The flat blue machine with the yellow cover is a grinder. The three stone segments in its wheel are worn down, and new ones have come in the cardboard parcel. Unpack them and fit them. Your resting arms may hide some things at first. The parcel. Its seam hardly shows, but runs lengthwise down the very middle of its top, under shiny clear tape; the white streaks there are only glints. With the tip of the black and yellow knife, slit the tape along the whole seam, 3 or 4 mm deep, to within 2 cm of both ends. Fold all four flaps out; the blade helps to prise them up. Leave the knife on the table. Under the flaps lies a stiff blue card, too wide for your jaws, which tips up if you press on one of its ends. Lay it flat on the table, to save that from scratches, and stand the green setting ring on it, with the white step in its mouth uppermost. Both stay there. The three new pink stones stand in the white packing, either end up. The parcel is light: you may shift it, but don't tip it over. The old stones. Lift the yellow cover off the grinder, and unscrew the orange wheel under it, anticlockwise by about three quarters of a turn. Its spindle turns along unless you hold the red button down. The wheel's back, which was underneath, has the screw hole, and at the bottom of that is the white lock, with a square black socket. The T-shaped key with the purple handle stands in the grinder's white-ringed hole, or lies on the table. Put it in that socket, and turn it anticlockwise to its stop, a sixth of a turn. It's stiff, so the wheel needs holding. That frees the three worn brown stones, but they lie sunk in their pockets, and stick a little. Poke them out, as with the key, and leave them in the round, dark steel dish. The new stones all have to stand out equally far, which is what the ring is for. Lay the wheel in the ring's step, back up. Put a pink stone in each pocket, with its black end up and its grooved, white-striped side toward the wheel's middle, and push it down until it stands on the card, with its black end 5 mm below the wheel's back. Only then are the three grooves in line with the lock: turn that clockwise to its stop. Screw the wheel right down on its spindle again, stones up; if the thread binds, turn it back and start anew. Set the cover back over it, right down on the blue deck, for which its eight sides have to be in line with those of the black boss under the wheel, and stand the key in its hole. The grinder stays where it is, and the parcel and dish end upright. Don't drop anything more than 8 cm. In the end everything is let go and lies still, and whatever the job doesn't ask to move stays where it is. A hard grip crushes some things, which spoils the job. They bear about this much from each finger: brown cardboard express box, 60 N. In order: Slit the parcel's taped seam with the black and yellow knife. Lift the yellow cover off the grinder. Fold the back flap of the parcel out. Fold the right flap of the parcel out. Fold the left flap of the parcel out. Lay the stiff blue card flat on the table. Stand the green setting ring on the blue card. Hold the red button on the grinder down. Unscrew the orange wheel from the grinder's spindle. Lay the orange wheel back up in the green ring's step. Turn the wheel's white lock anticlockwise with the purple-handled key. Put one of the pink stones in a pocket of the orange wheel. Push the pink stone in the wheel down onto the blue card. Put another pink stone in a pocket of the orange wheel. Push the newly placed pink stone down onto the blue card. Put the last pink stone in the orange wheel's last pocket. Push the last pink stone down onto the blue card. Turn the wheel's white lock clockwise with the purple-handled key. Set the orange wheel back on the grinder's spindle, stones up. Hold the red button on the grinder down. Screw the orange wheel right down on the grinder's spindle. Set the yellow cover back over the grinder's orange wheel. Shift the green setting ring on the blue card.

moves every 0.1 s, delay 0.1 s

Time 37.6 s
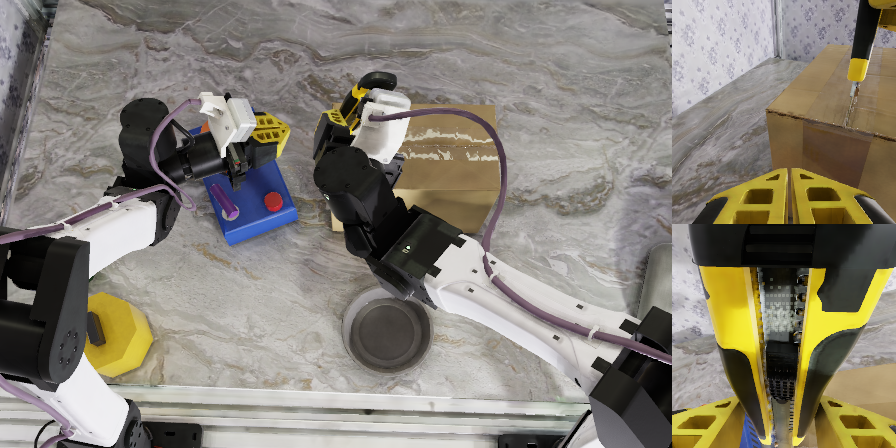C570 R503676352488530595594535500034 L482692356591514540540500408000

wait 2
R503500501
R505500501
R508499501
R511499500
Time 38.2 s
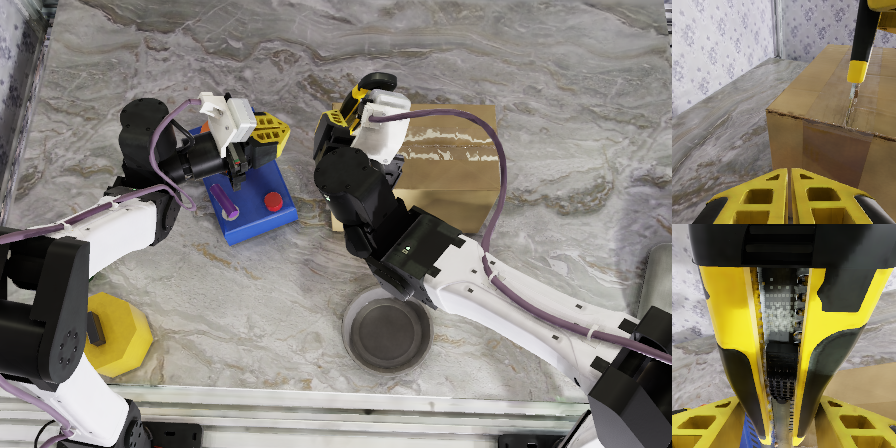C570 R503676352488529595593536501034 L482692356591514540540500408000

R516499500
R519499500
R521499500
R520498499498498498490
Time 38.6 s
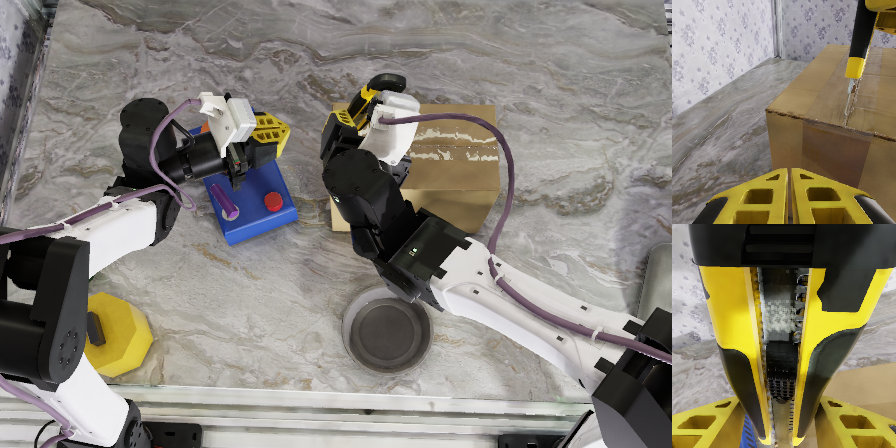C570 R506676352489528595593537499034 L482692356591514540540500408000

R520498498498498498490
R521497498499497498490
R521497498499497497490
R521497498499496497490
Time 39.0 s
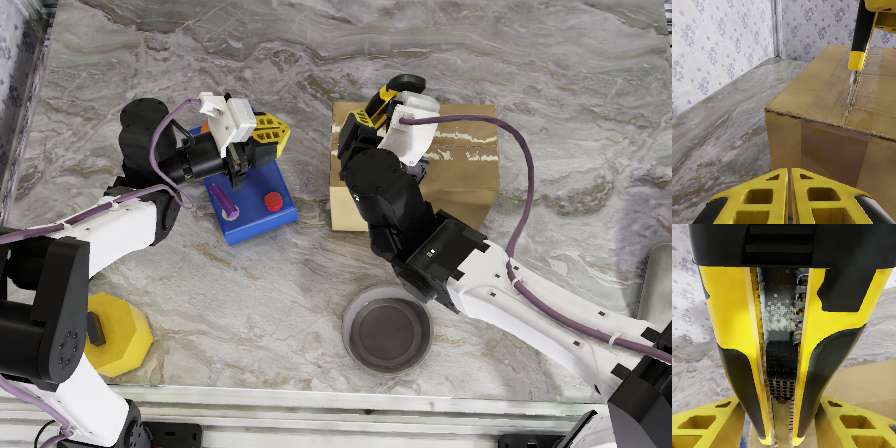C570 R511677352491529595593538498034 L482692356591514540540500408000

R520496498499496497490
R520495497499496497490
R520495497499496498490
R519494497499496498490
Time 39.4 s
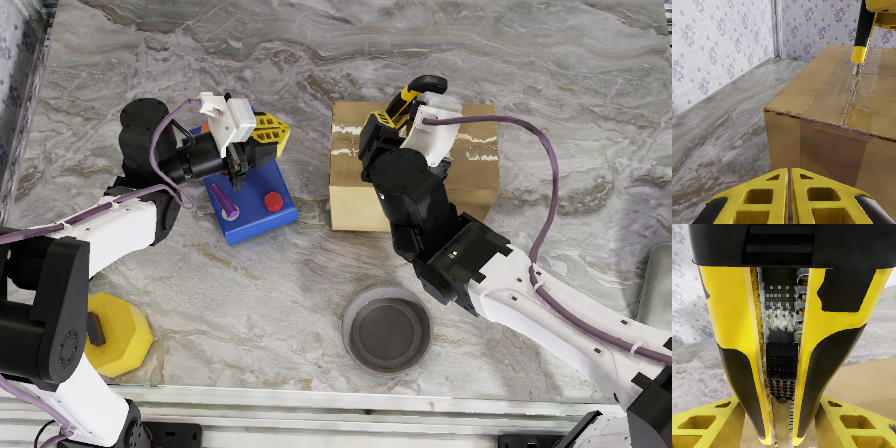C570 R518678352492530595593536497034 L482692356591514540540500408000

R518492497499495498490
R517489497500495499490
R518488496501495499490
R519490496501495499490
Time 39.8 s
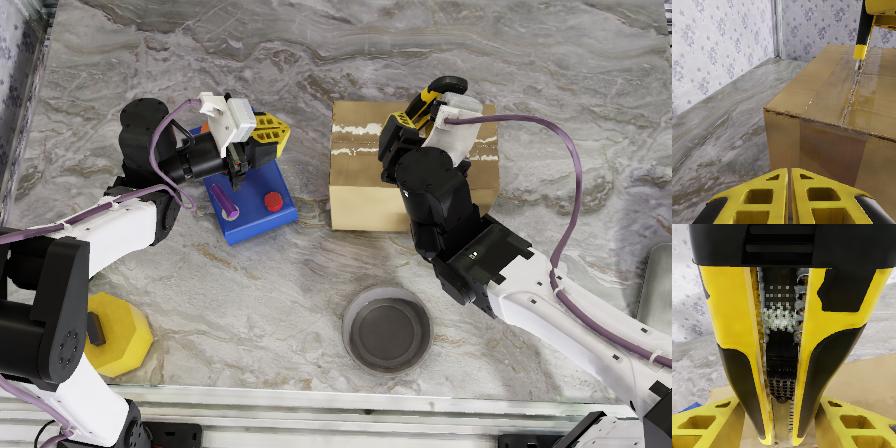C570 R524679352492531595593536496034 L482692356591514540540500408000

R518490496501495499490
R516488497501495500490
R509486497502495501490
R508486497502495501490
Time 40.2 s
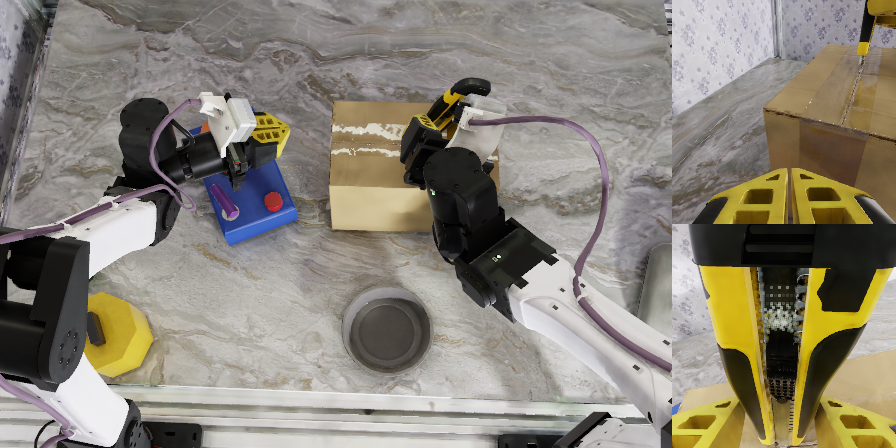C570 R531679352493532595594535495034 L482692356591514540540500408000

R507488496502494500490
R509488497502495500490
R506486497502495501490
R504485497502495501490
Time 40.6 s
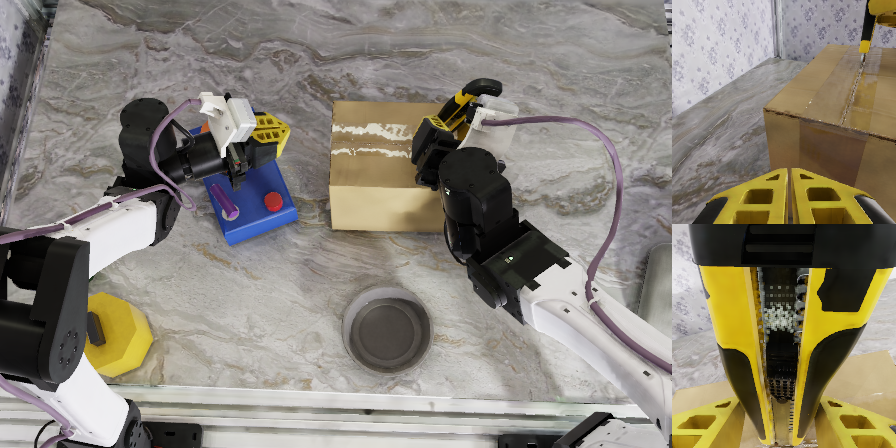C570 R534680352493532594594534495034 L482692356591514540540500408000

R504486497502495501490
R507487497502495500490
R508488497502495500490
R505487496502495500490
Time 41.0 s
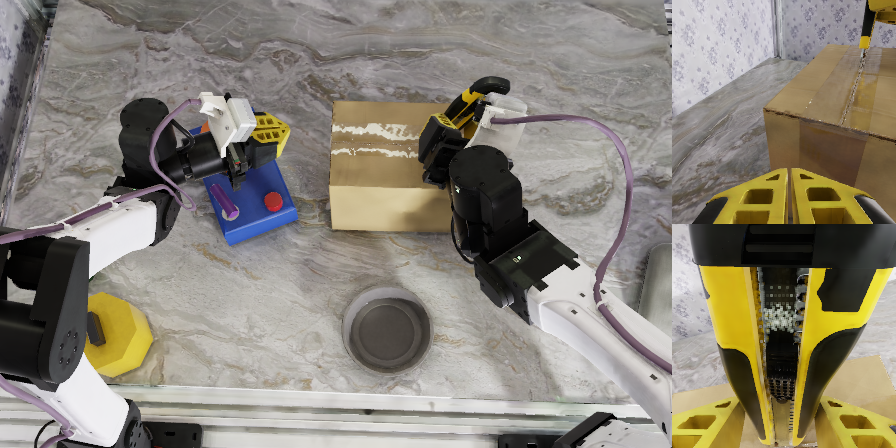C570 R536679352492532594594535496034 L482692356591514540540500408000

R501487496502495500490
R499487496502495501490
R499488496502495501490
R499488496502496501490
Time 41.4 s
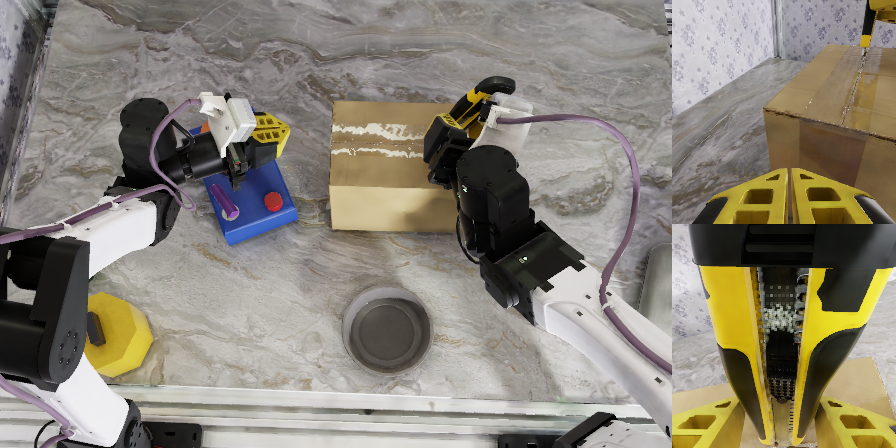C570 R537679352492532594594535496034 L482692356591514540540500408000

R499487496502496500490
R499488497502497500490
R500493498
hold
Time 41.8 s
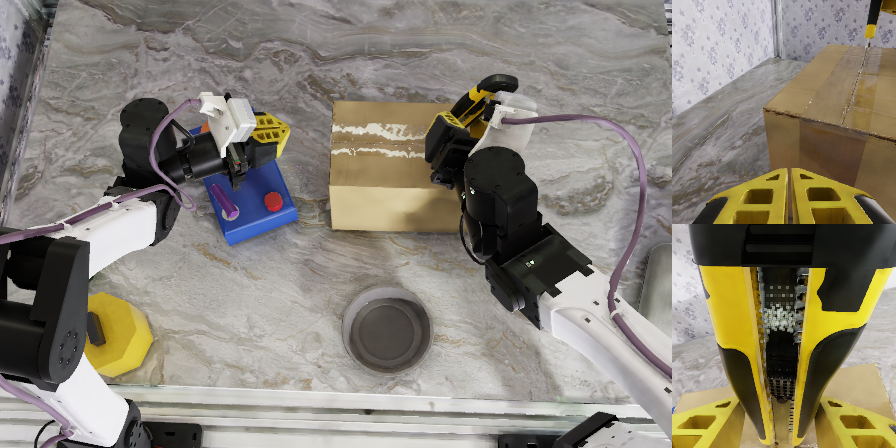C570 R537676351489530595593536500034 L482692356591514540540500408000

hold
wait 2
R502501501
R504501501
R507501501
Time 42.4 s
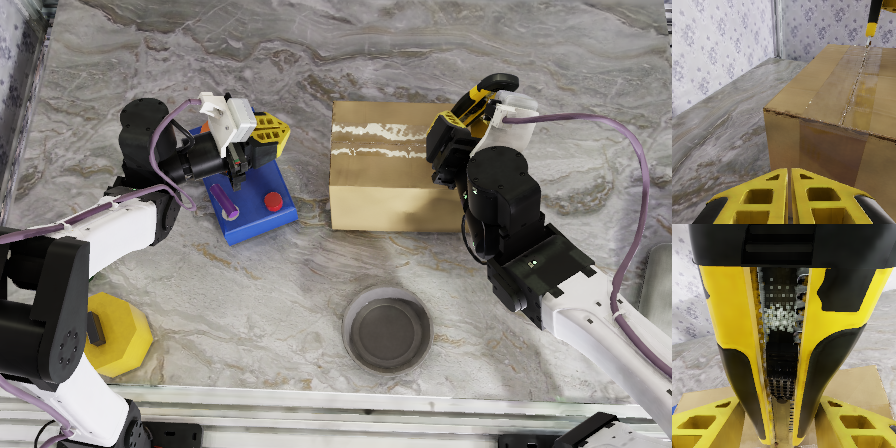C570 R537676351489530595594535500034 L482692356591514540540500408000

R509500501
R511499500
R512499499
R512501498
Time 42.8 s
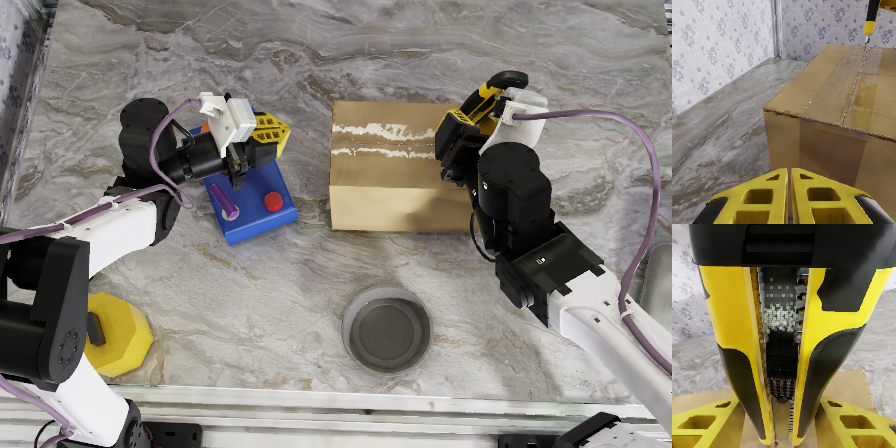C570 R540675352489531595594535499034 L482692356591514540540500408000

R512504498
R511505498
R512505498
R512504499
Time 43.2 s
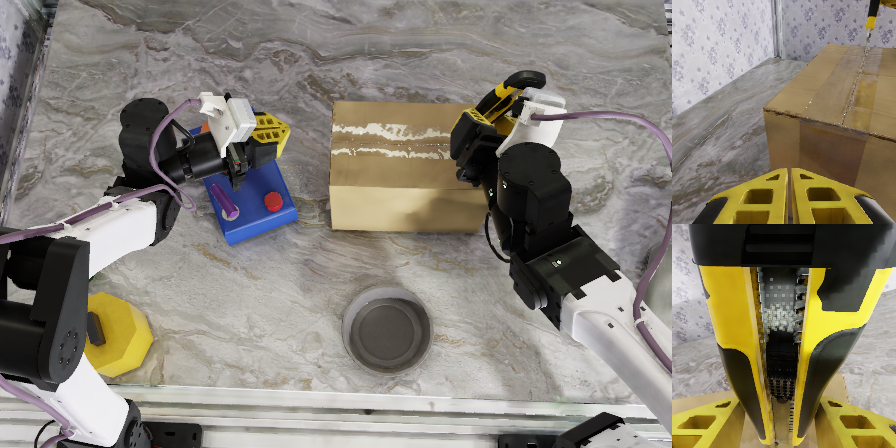C570 R545675352490530595594535499034 L482692356591514540540500408000

R512503499
R512503498
R511503498
R511503498
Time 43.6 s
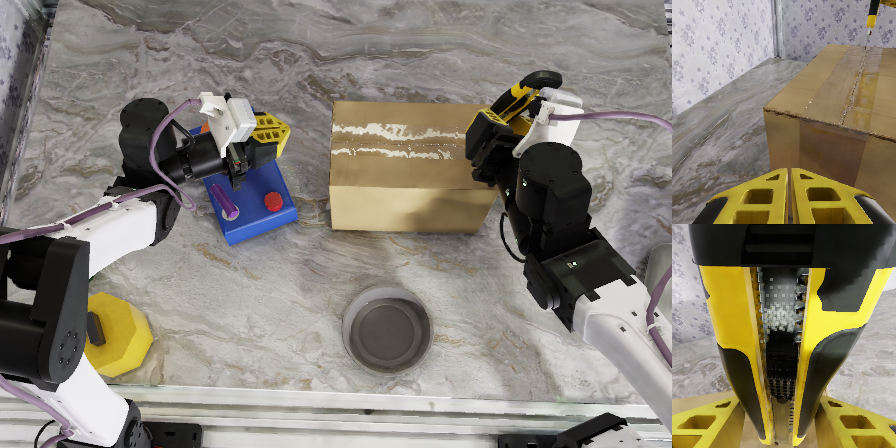C570 R550675351490530595594535499034 L482692356591514540540500408000

R509503499
R507504498
R506504498
R506504498
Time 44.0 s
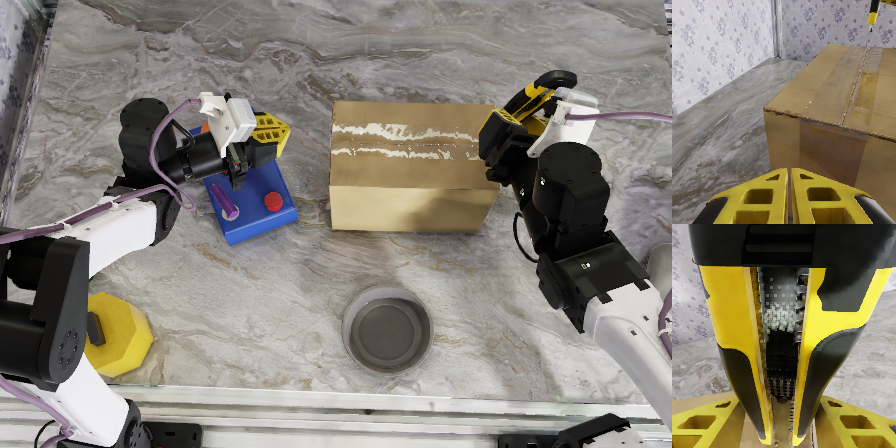C570 R553675351490530595594535499034 L482692356591514540540500408000

R507504499
R505504499
R502504499
R499504498
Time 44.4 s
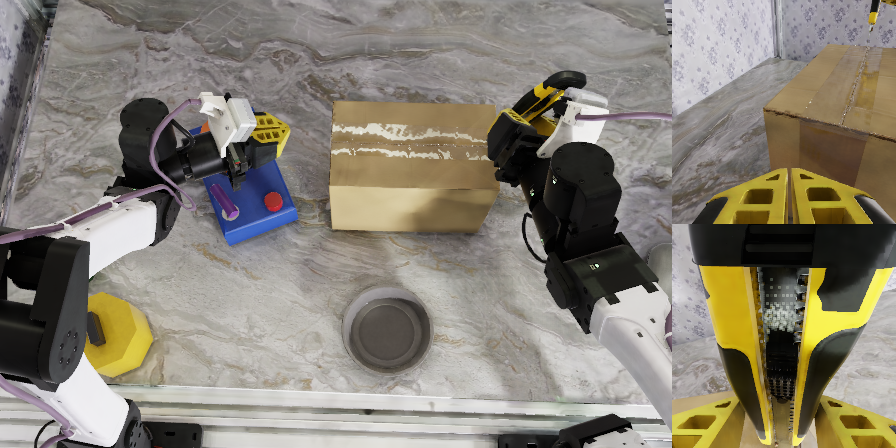C570 R556675351490531595594535499034 L482692356591514540540500408000

R499503498
R499503499
hold
hold
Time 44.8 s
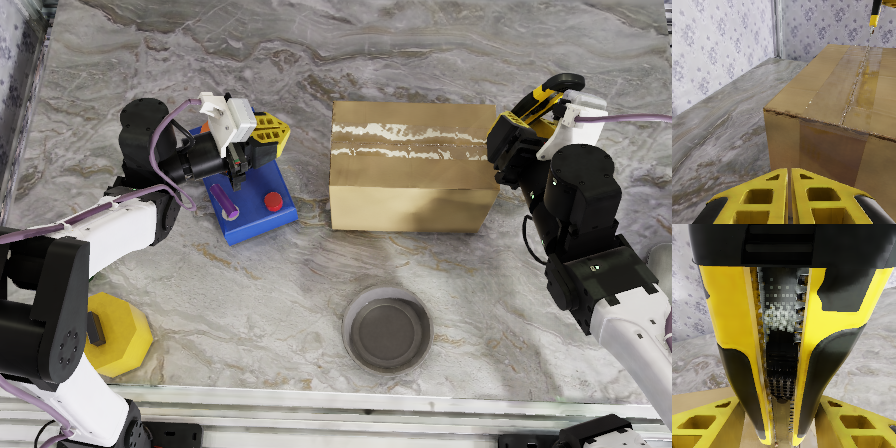C570 R556676351489531594594535499034 L482692356591514540540500408000

hold
R500494500500501500490
R500488499
R501491497497501499490
R501495496495500498490
R493500500487500496490
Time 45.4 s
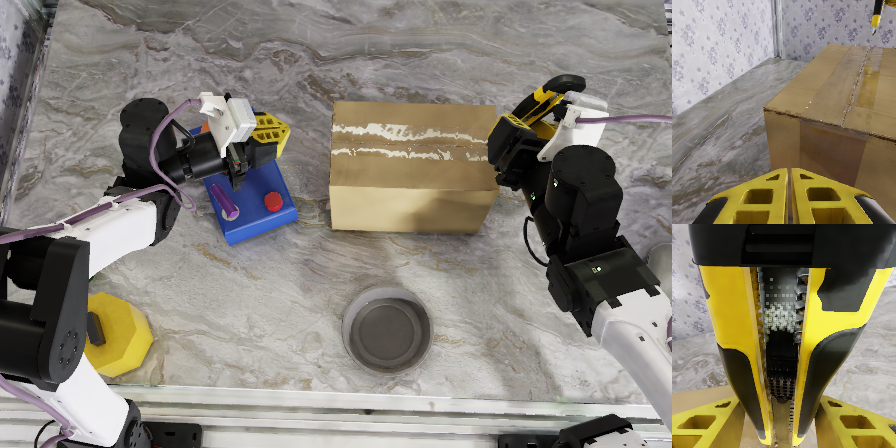C570 R556676350489532594594535499034 L482692356591514540540500408000

R486505503481500494490
R479507508475499493490
R475514509472500493490
R476516510472501493490
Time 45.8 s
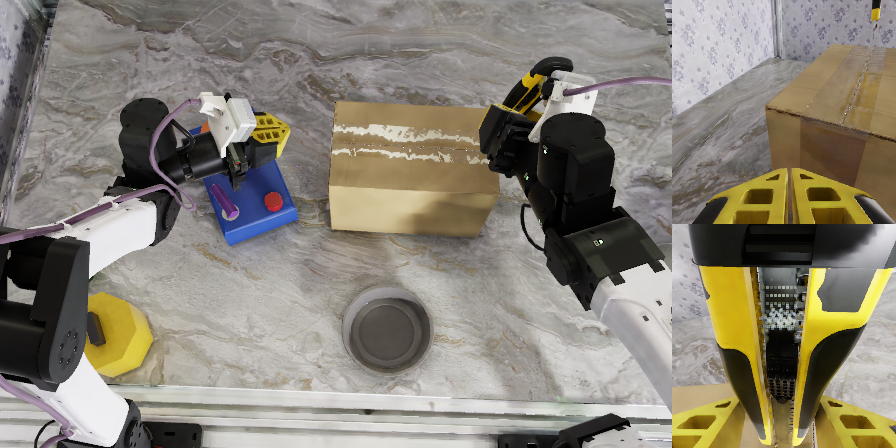C570 R551674353488545588595531497034 L482692356591514540540500408000

R476514510473502493490
R478509511477503494490
R481506510480503495490
R486507507483504496490
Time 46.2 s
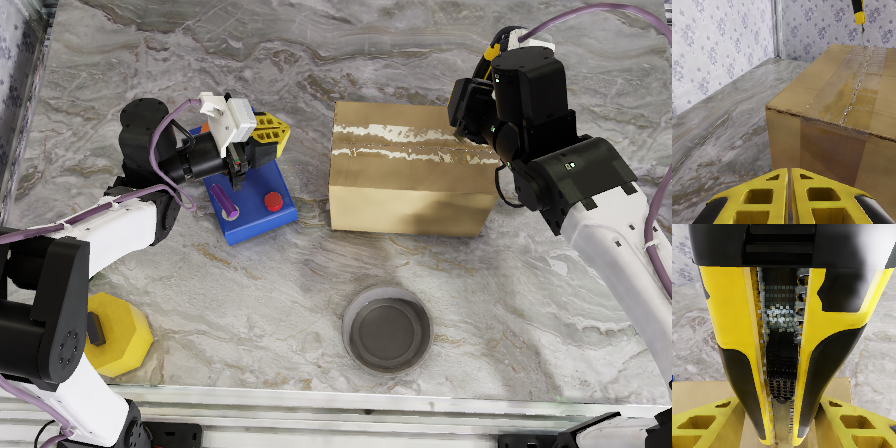C570 R542674359488563576596526494034 L482692356591514540540500408000

R492508503487504496490
R492510501488503496490
R491510501489503496490
R490507503490502497490
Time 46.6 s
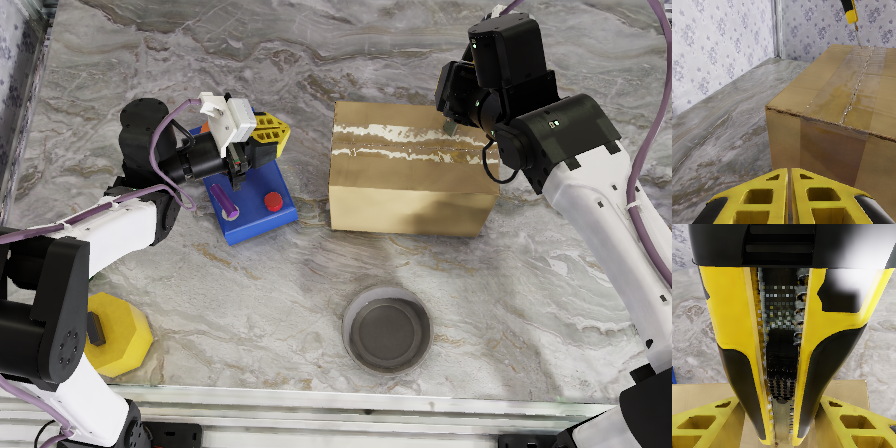C570 R539674361489571570597524491034 L482692356591514540540500408000

R491507503490502497490
R492508502490502497490
R491508502491502497490
R490509501491502497490
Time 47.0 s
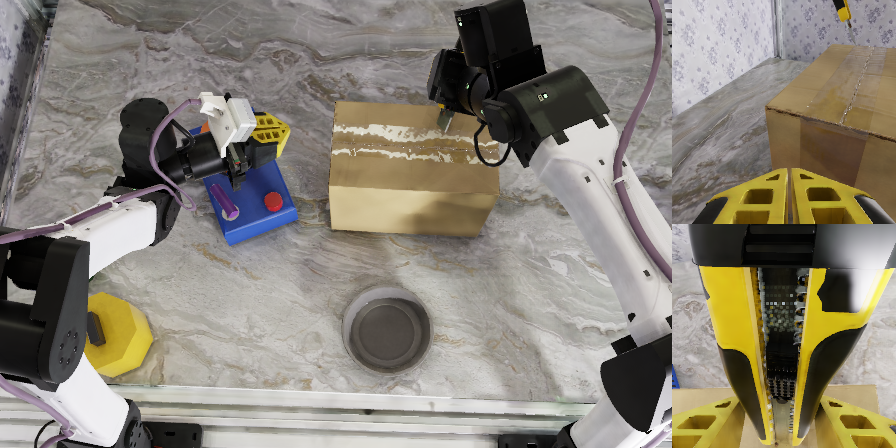C570 R537673364490575566597522489034 L482692356591514540540500408000

R491510499491502498490
R494510497493502498490
R496510496494502498490
R496509496495501498490
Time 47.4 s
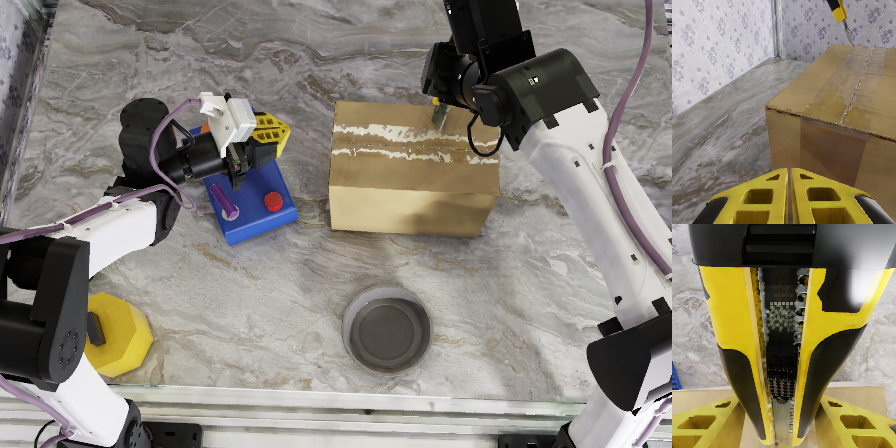C570 R536673365491577563597521488034 L482692356591514540540500408000

R496508497495501499490
R496507498496501499490
R496507498497501499490
R498506499
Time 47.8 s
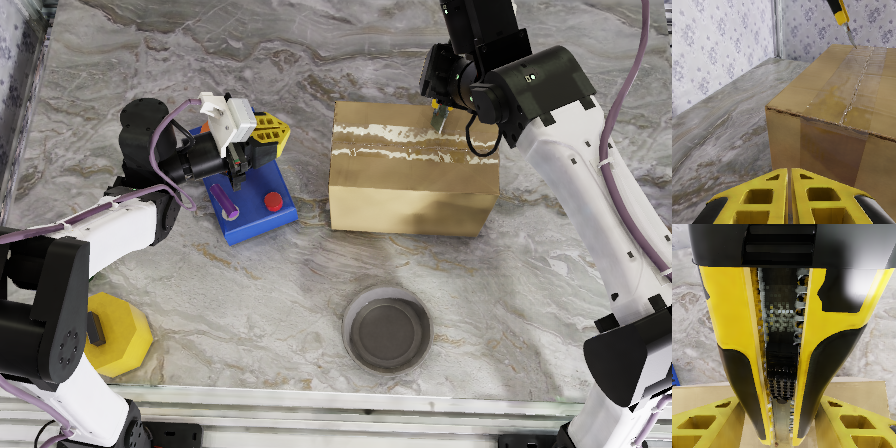C570 R535675364492579561597520487034 L482692356591514540540500408000

R500502499
R501500501
R502498502
R502498502
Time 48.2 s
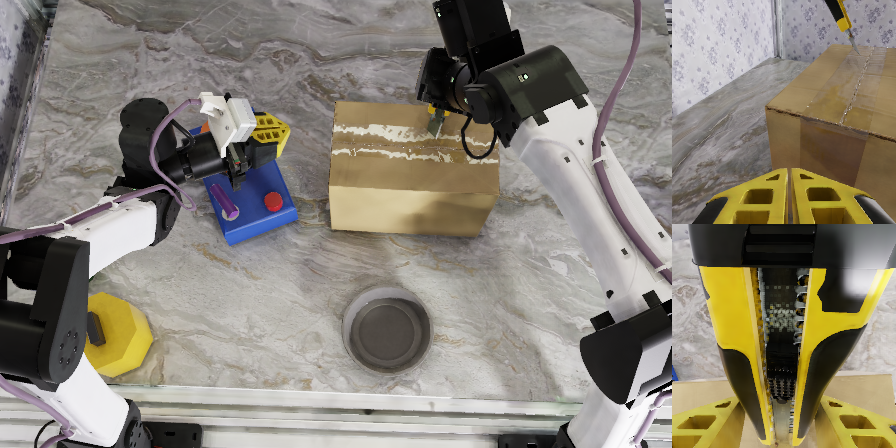C570 R534676364492580559597520487034 L482692356591514540540500408000

R502499501
R502500501
R502500501
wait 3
R502503500500501499490 L501491499498500501500
R502506500500502499490 L501483499497500501500
R502509499500503499490 L512481504495502507500
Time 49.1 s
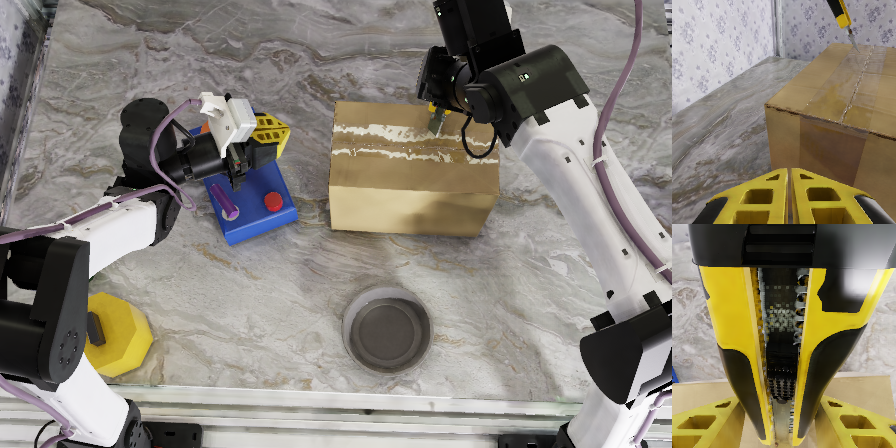C570 R534676364492580560597519486034 L482693356591516539540498408000

R501512498500503500490 L524477508496503512500
R500512495 L534482511496505517500
R498507495 L537495509493505521500
R497500496 L522506504492503517500
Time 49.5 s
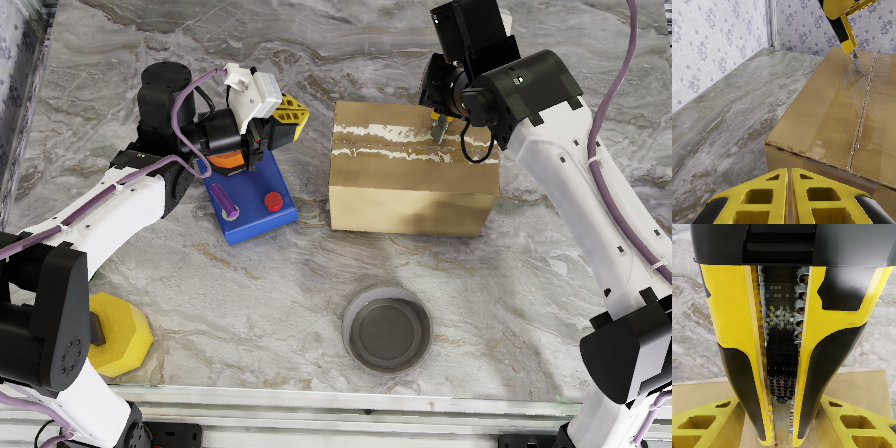C570 R536679363495581558597517483034 L490686360590525535536500407000

R497501494 L518517506491501517500
R496501493 L514526506490501516500
R496502492 L518520508492501516500
R496502492 L513512504495502511500
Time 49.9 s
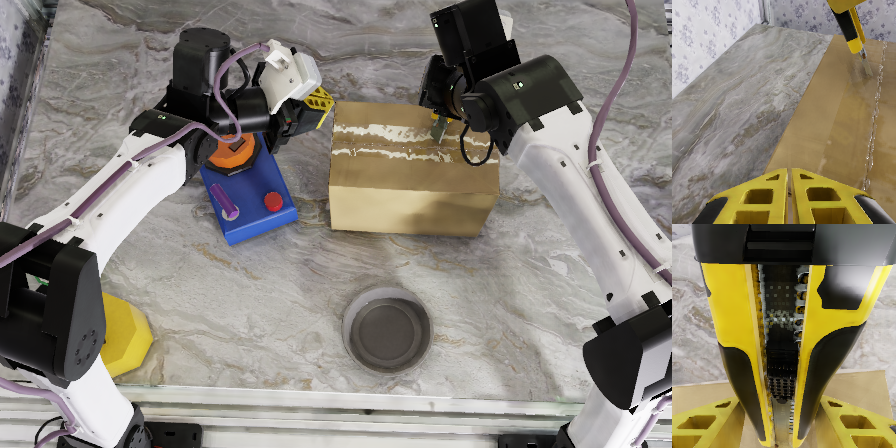C570 R536679363496580560597518483034 L498686363586540532534501406000

R496504490 L506510501498501507500
R496506488 L500513501500501504500
R496507487 L500517501499500503500
R496508486 L500518500
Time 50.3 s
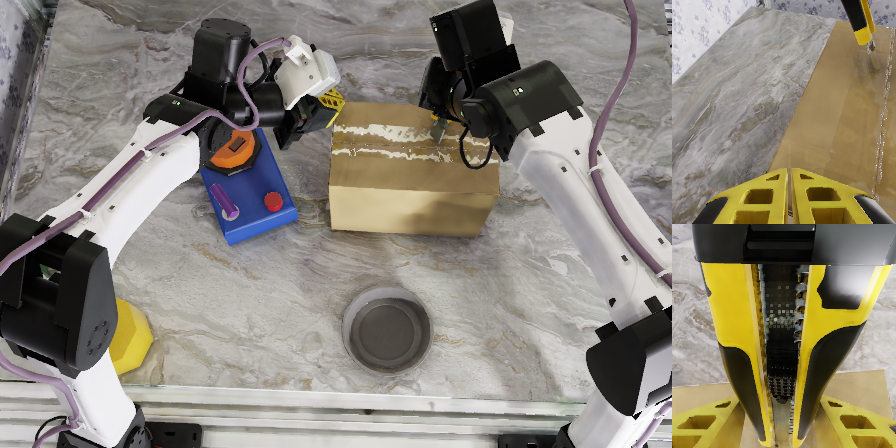C570 R536679363496579561597518483034 L500688363584546530533502406000

R496509485497499501490 L500519498
R496509486497499501490 L501517498
R496509485496499501490 L501513499
R496508484496498501490 L502508501
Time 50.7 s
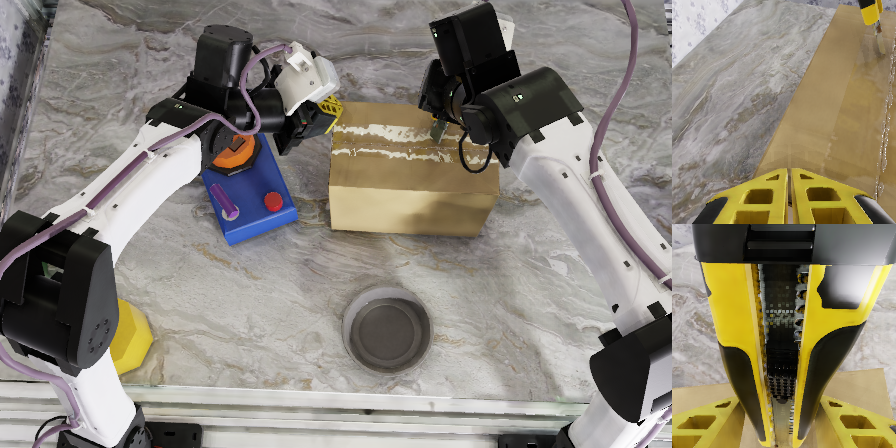C570 R536679362497578563597519482034 L499691363583548530534500406000

R496505483496498501490 L502506501
R496502482496498501490 L502506501
R496502482496498501490 L502507501
R498502483496498500490 L502506500
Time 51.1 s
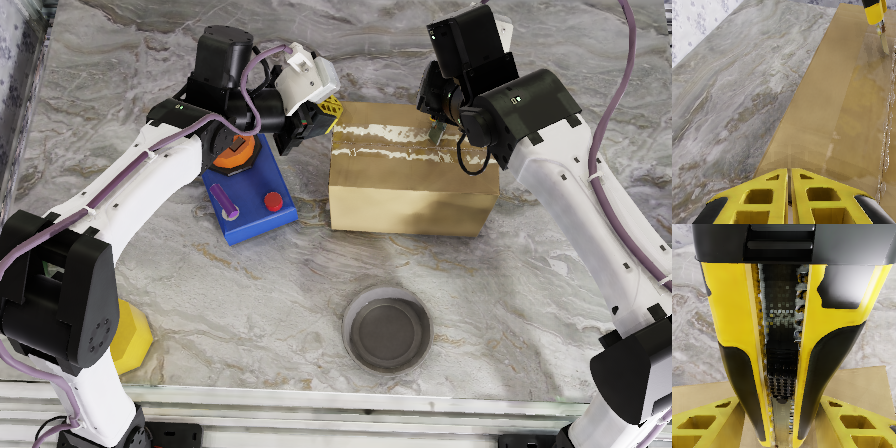C570 R535679362496578563597519482034 L499691363583548530534500406000

R499502484496498501490 L502504500
R499502484496498501490 L502501500
R499501486497498501490
R499500487497498501490
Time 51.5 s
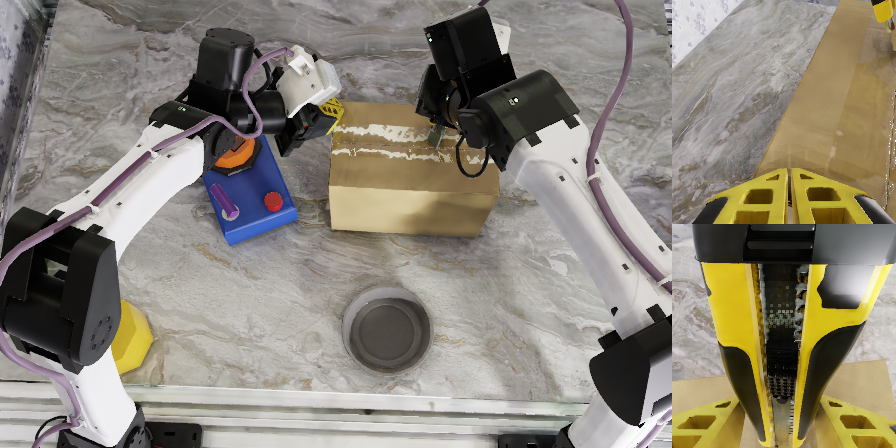C570 R535679361497579562597518482034 L500692363583547530533502406000

R499500488497498501490
R498498490498498501490
R498499492
R498499495
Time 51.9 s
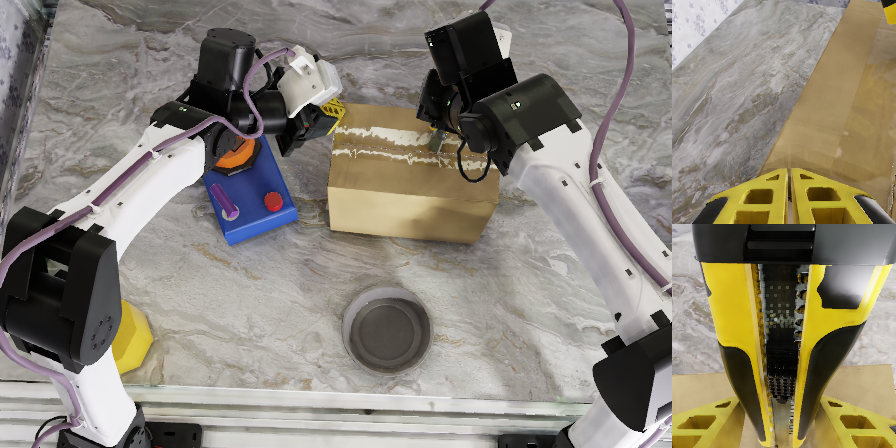C570 R535679359496579561597518482034 L500692363583547530533502406000

R499500498
hold
R500500504
R500500504
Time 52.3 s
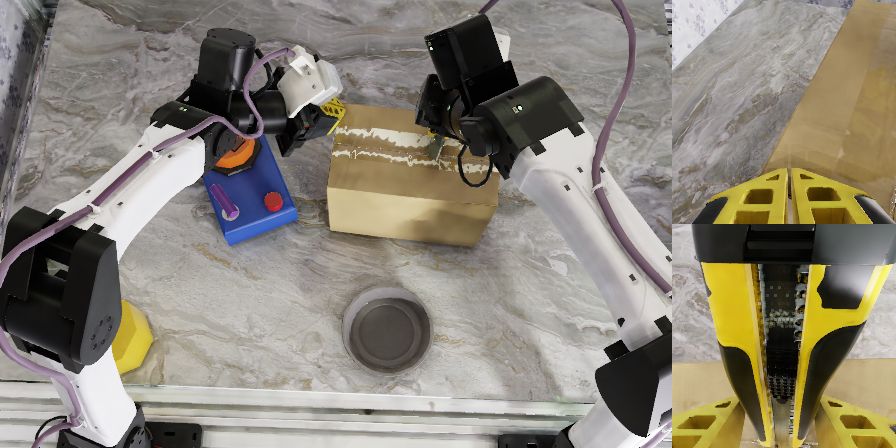C570 R534679357495581559597518484034 L500692363583547530533502406000

R500500504
R500500504
R500500504
R500500503
R500500503
R500500503
R501497501500501500490 L499490500
R503494499498501499490 L500479501501500499500
R502489499 L489471501507502493500
R502484500 L479464502514503487500
R494475506504501502490 L469467495514504483500
R488472511508501503490 L460468490512504481500
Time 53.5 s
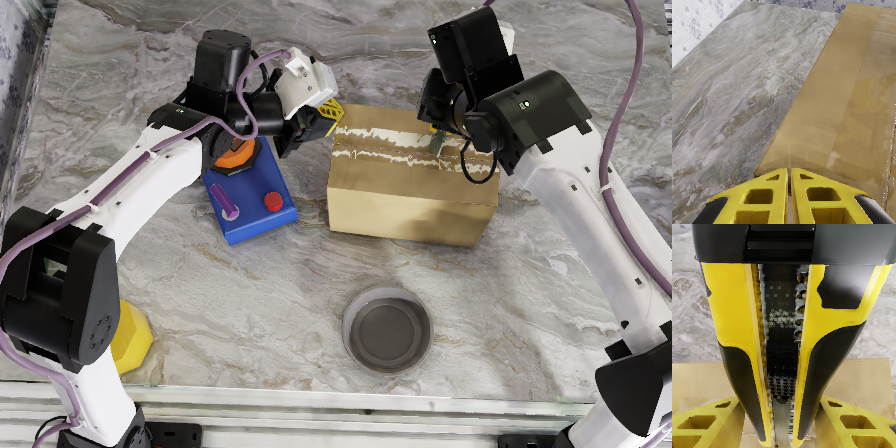C570 R534674357494580560597519484034 L498693362585544528531500405000

R488479511507501503490 L469464490511504484500
R476485505513503503490 L477458490516506483500
R466490502519505504490 L481456491520507482500
R470493501518505503490 L486459491518506484500
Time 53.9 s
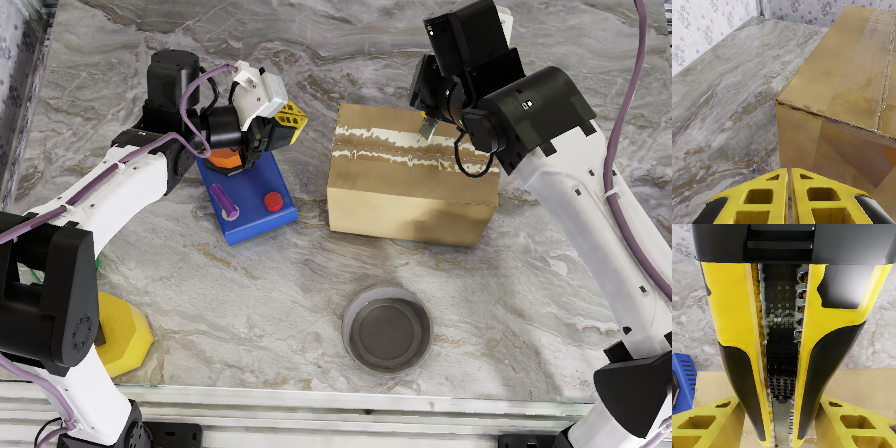C570 R529670357492575566596524485034 L487695360590532529531498405000

R470484500522506505490 L490475493512505487500
R473471504527509508490 L495490494507504488500
R480469505526510508490 L498497494504504491500
R473470502527509508490 L497497498503502493500
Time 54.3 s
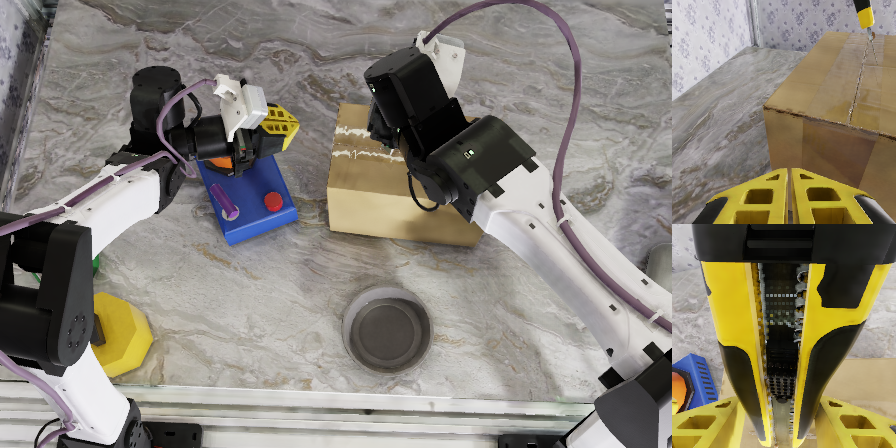C570 R518674354491566575596525489034 L485694358594520527527499404000

R470472501529510508490 L496491501504501495500
R469475498529511508490 L495485502505500496500
R470475497528511508490 L495486502505500497500
R477473501526511509490 L495489501504500498500
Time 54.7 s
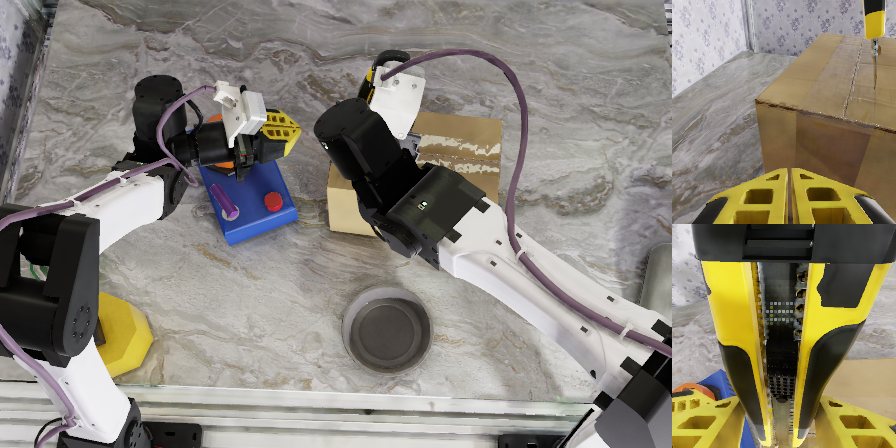C570 R506673351491549587595530492034 L485695357595517526526498404000

R489483506520510507490 L495490501503500498500
R498496507514509504490 L496492501
R501505507510508501490 L498493500
R502508505506506499490 L499495499
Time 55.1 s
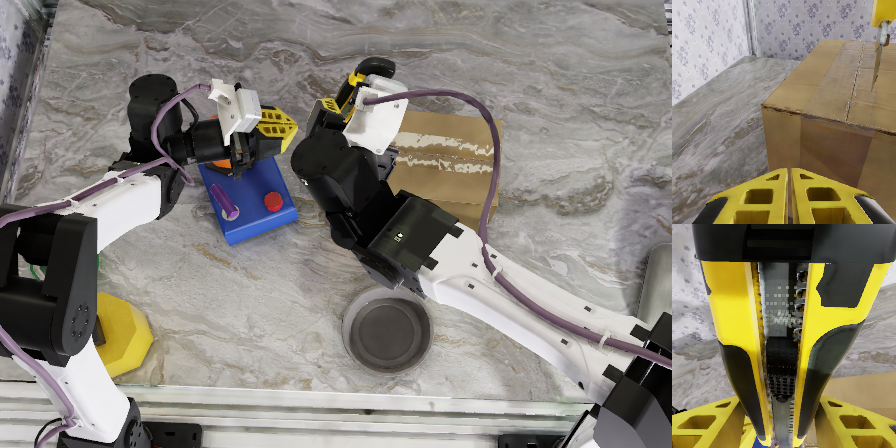C570 R502669351494534594592538493034 L484694358595515526527499404000

R502507504504504498490 L500496499
R503508503503503497490 L500496499
R504509503502503496490 L500496500
R506509503502503496490 L500496500
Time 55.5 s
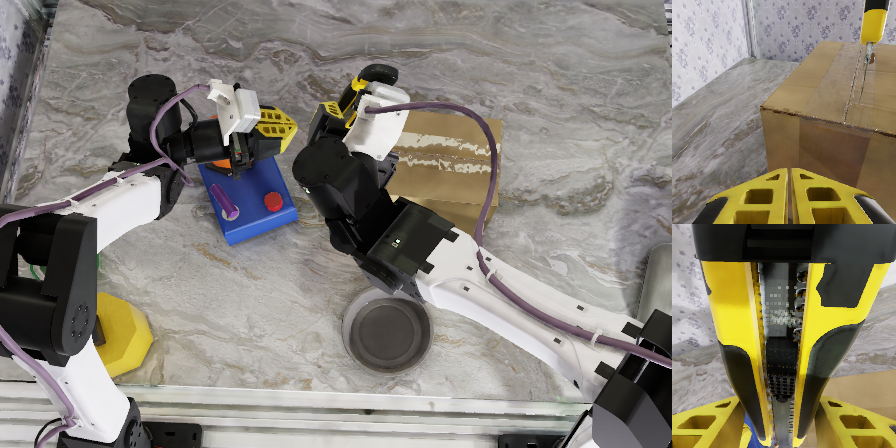C570 R502671351495532595592538492034 L484694358595515526526499403000

R507506503502503497490 L500497500
R506504504503503498490 L500496500
R505500504503503498490 L500497500
R503496504503502499490 L500497500
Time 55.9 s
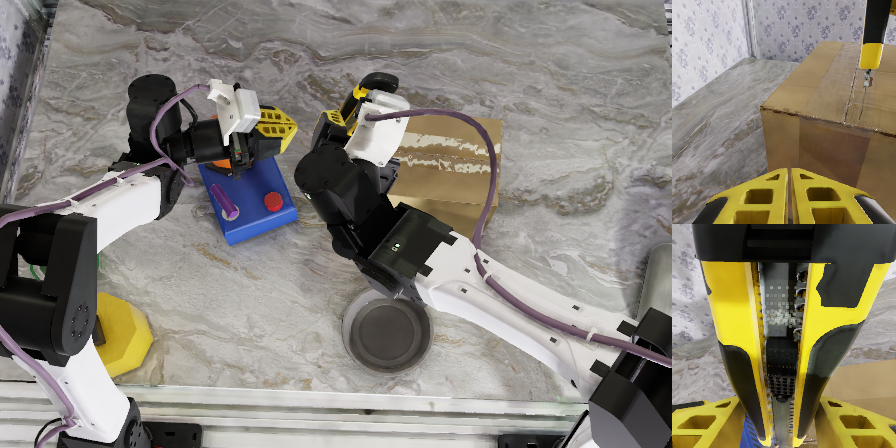C570 R503675350496533594593536492034 L484694358595515526526499403000

R503495503503502499490 L500497500
R503495503503502499490 L500497500
R503495504503502499490 L500498500
R503496503503503499490
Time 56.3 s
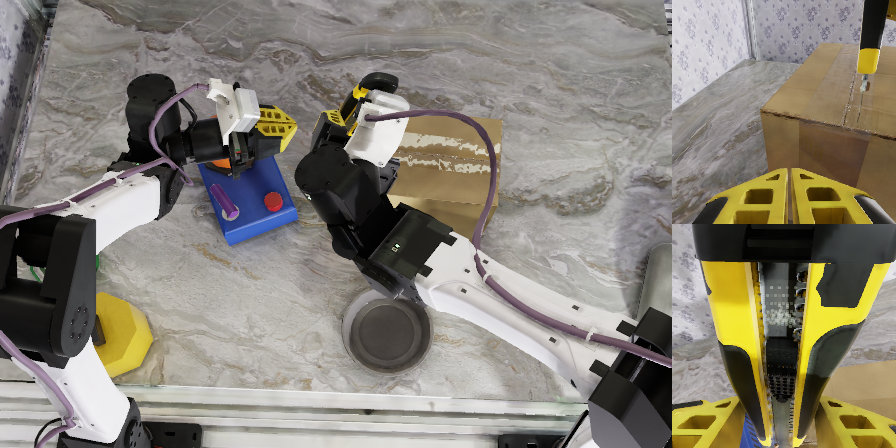C570 R503674350496532595593536492034 L484693357595514526526500403000

R503498502502502499490
R502500502
R501501501
R501502501
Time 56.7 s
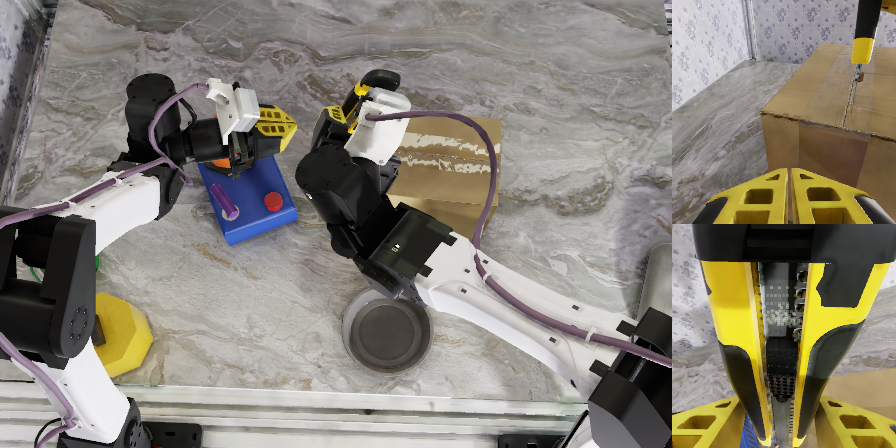C570 R503673351497530595593536491034 L484692357596514526526500403000

R501502501
R500503500
R500503501
R500502501
R500502500
R500502500
R500502500
R501503501
R502504501
R502505502500501499490
R502504502
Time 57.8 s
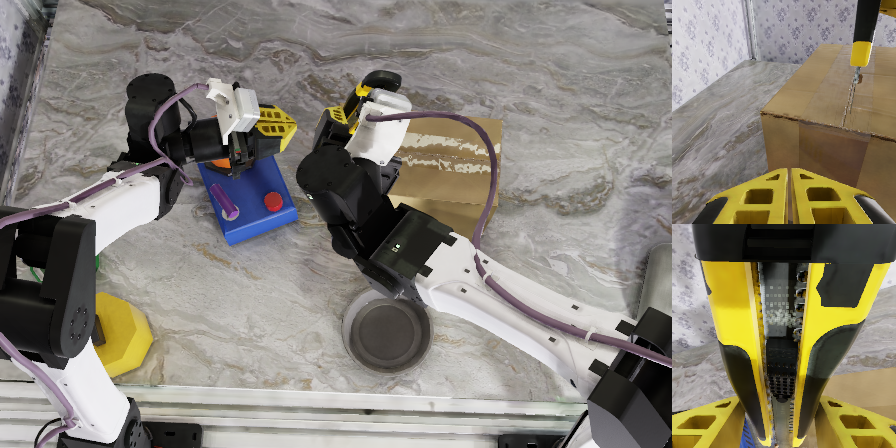C570 R504674351498530595593535491034 L484692357596514526526500403000

R501502502
R501502502
R500501502
hold
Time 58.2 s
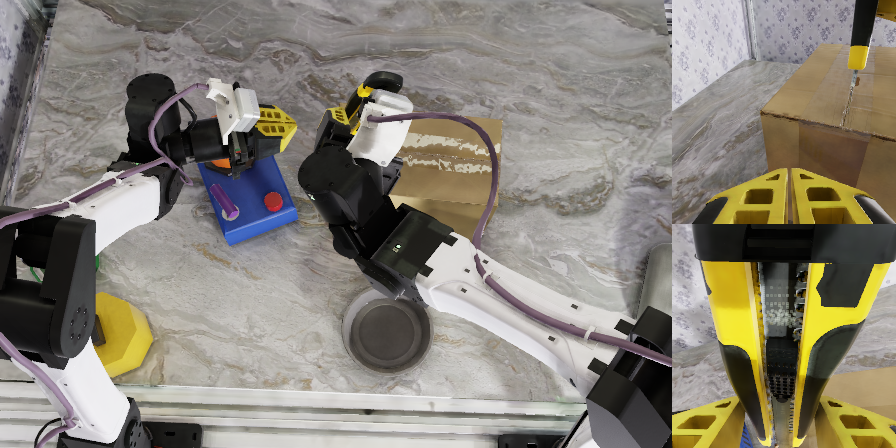C570 R504674351498530595593535491034 L484693357595514526526500403000

R500502501
R501503501
R502504500
R502505500
R502504500
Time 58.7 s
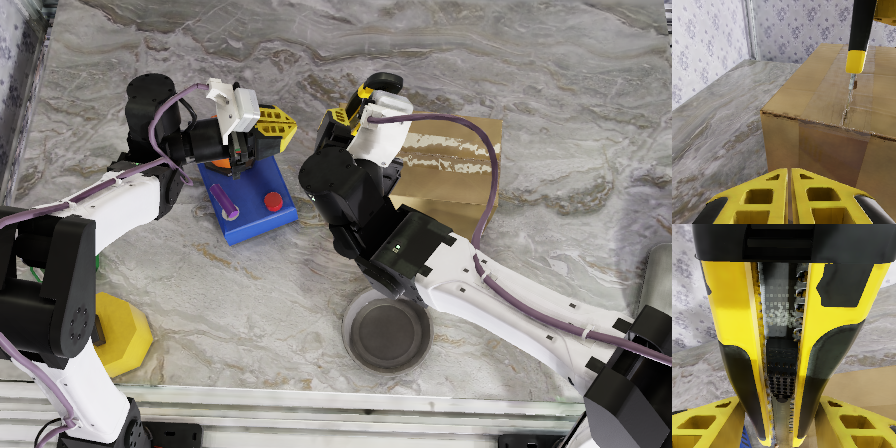C570 R505675351498530595593535491034 L484693357595515526526500403000

R502504500
R502503500
hold
hold
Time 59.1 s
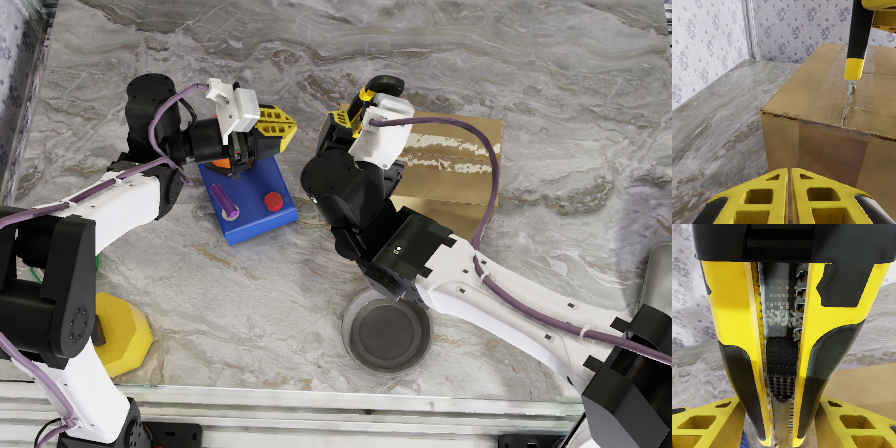C570 R505676351499530595593535490034 L484693357595515526526500403000

hold
hold
R503500499
R505500499
